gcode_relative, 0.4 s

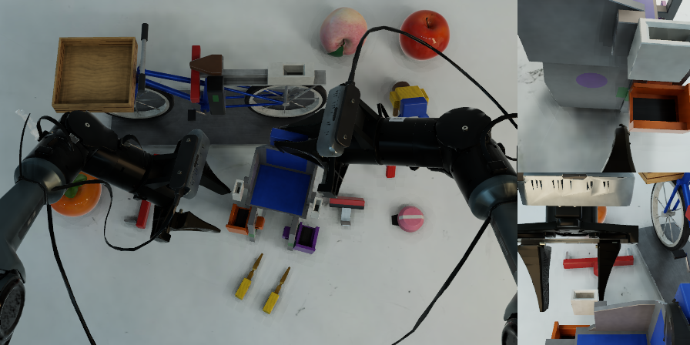R 417 -38 180, 19 87 -45, 98 -21 0, 14. L 351 59 80, -17 -74 -65, -98 19 5, 52. Camera 96 -8 934, 34 1 -94, 2 -100 0

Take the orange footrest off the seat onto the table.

T1 G91 G1 X0.0 Y0.0 Z0.0 A0.0 B0.0 C0.0 S0.0
T2 G91 G1 X-1.3 Y-8.8 Z-6.7 A-0.1 B0.1 C0.2 S53.5
